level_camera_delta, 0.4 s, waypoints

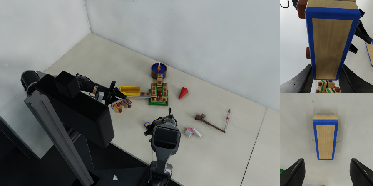R 63 1113 621, -31 87 39, -80 -1 -61, 56. L -95 948 686, 92 24 -29, -31 92 -23, 31. Camera 1176, -1 79 61, 100 1 0

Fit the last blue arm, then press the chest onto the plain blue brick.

R486543524501500500501 L500500500500500500469
